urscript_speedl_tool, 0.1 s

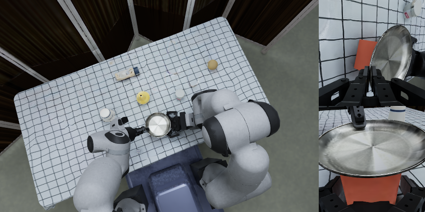R 16 1175 142, -92 38 -9, -10 0 99, 84. L -71 1108 111, 64 73 25, 68 -68 26, 4. Camera 1199, 0 98 21, 100 0 0

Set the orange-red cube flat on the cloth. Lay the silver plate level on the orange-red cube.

speedl(in_tool([-0.013, 0.001, -0.169, 0.04, -0.14, -0.23]), a=5) # right
rq_move(1) # right
speedl(in_tool([0.000, 0.000, 0.000, 0.00, 0.00, 0.00]), a=5) # left
rq_move(254) # left
